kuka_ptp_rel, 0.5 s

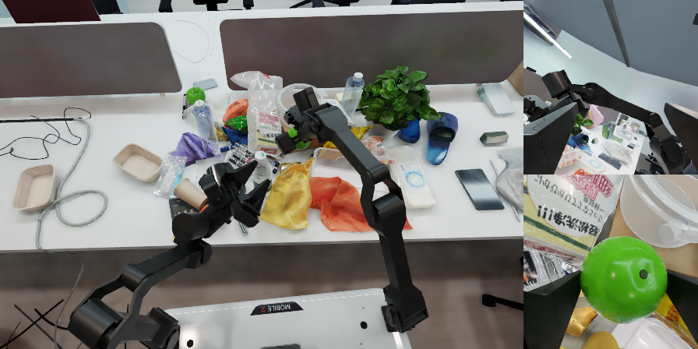R joints 21 133 131 -55 5 -7, 543 -114 141, 54 12 -84, 41 -90 13, 74. L joints -35 85 34 82 23 -40, 285 32 326, 44 -76 48, -88 -25 41, 85. Camera -80 45 876, 55 -3 -83, -8 -100 -2

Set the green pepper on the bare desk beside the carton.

R: PTP_REL {A1 1.20, A2 1.12, A3 -0.86, A4 0.32, A5 4.28, A6 1.00}
R: GRIP(66.9)
L: GRIP(85.3)
